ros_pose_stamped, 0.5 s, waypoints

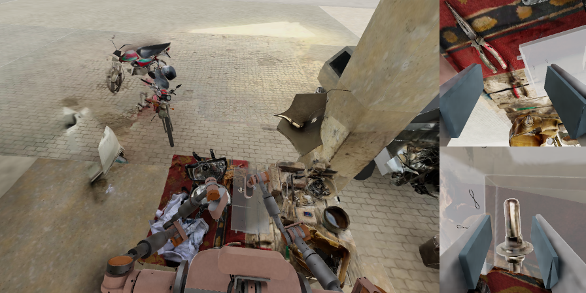R 651 -80 78, 35 1 -94, -94 -3 -35, 33. L 389 68 215, -10 -25 -96, 94 -35 -1, 51. Camera -68 79 1250, 69 4 -72, 9 -100 3
right_pose: {position: {x: 0.6512, y: -0.0796, z: 0.0777}, orientation: {x: -0.707, y: 0.685, z: -0.123, w: 0.128}}
right_gripper: {position: 0.0328}
left_pose: {position: {x: 0.3887, y: 0.0684, z: 0.2145}, orientation: {x: 0.813, y: 0.566, z: -0.115, w: 0.076}}
left_gripper: {position: 0.0506}

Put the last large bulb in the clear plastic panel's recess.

right_pose: {position: {x: 0.6484, y: -0.0829, z: 0.0988}, orientation: {x: -0.707, y: 0.684, z: -0.123, w: 0.128}}
right_gripper: {position: 0.0483}
left_pose: {position: {x: 0.3888, y: 0.0685, z: 0.2145}, orientation: {x: 0.813, y: 0.566, z: -0.114, w: 0.076}}
left_gripper: {position: 0.0497}
